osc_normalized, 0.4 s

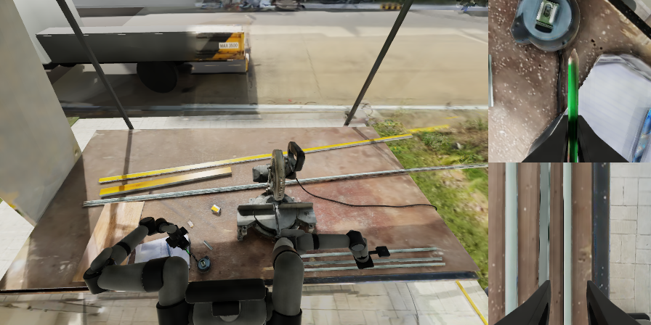R 194 -619 111, -1 -48 -88, -100 2 0, 25. L 316 252 97, -34 -30 -89, -66 75 0, 6. Camera -119 -39 1187, 68 -3 -73, -6 -100 -1

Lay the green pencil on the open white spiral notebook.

[0.000, 0.000, 0.000, 0.000, 0.000, 0.000, 0.42, 0.051, 0.247, -0.069, 0.015, 0.010, -0.347, 1.00]
